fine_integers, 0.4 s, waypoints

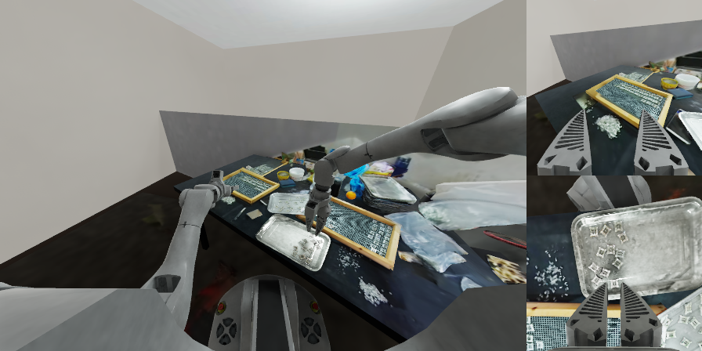R 279 -213 33, 0 1 -100, 67 74 0, 30. L 511 231 139, 90 0 -44, 0 -100 0, 119. Base. Camera -242 23 595, 89 0 -45, 0 -100 0
27929,-21307,3283,-11359,-29280,-88,2964,51115,23140,13910,26631,8,16637,11857,0,0,0

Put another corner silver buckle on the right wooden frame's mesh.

28147,-21504,2805,-10879,-29502,-98,2948,51126,23140,13894,26637,8,16627,11853,-15,-2,-4
